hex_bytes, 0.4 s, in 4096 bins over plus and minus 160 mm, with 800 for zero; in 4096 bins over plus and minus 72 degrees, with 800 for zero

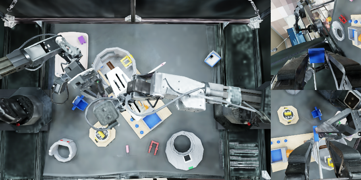R -66 555 31, -57 82 -9, -52 -27 81, 25. L -90 577 26, 58 23 -78, 7 94 33, 34. Camera 846, 2 99 10, 100 -2 0

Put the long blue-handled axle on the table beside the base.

7FB8038218038027F9918800800800800800800FFF
